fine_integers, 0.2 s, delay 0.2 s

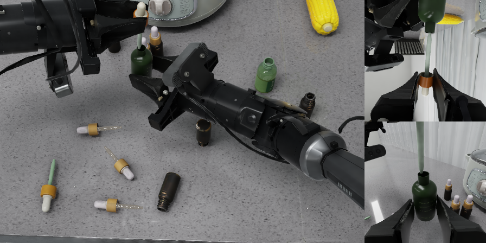R 438 65 117, 53 83 -18, 84 -54 -2, 31. L 436 68 232, 32 -92 -23, 95 31 6, 18. Camera 11 -15 690, 51 4 -86, 3 -100 -2
43775,6514,11741,-17834,-9506,-14744,3092,43563,6798,23209,11416,14999,-8249,1818

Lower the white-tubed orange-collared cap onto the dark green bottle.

43776,6515,11745,-17819,-9499,-14749,2082,43844,6985,21556,11386,15078,-8195,432
